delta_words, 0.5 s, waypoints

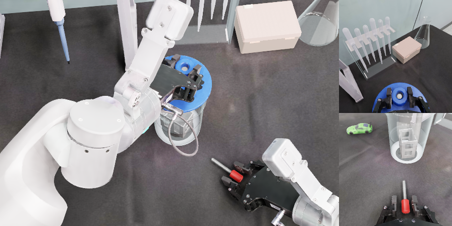R 118 769 262, -66 51 55, 64 0 77, 28. L 22 599 378, 42 53 74, 87 0 -50, 30. Camera 784, 0 89 45, 100 0 0

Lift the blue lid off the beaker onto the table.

R right 0 tipaway 0 open 1 L up 24 away 2 tipaway 1 close 13
